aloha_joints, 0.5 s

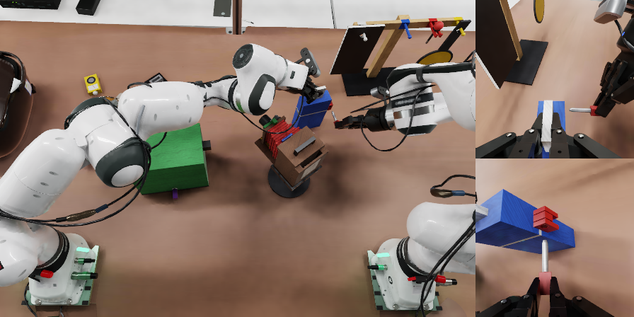R joints -24 -3 34 -154 88 145 -75, 433 -360 124, 27 61 -74, 21 -79 -57, 15. L joints -55 56 -4 -61 -33 161 46, 507 -267 214, 20 -72 -67, -96 -27 0, 11. Camera -151 -7 1105, 42 0 -91, 2 -100 1
[-0.961, 0.980, -0.075, -1.073, -0.567, 2.809, 0.806, 0.12, -0.413, -0.052, 0.599, -2.683, 1.538, 2.532, -1.309, 0.17]

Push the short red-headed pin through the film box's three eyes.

[-0.960, 0.997, -0.074, -1.090, -0.566, 2.800, 0.809, 0.00, -0.417, -0.010, 0.599, -2.632, 1.461, 2.540, -1.258, 0.00]
